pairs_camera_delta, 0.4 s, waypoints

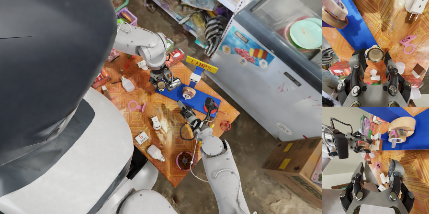R 98 -8 819, -45 -70 56, 45 37 82, 73. L 2 -113 877, 15 48 86, -82 55 -16, 48. Camera 925, 1 -28 -96

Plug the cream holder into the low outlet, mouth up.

R: position x=+0 y=+0 z=+0 grip=+1 | L: position x=+4 y=-11 z=+3 rotation rx=+0.4 ry=+0.0 rz=-0.1 grip=-42
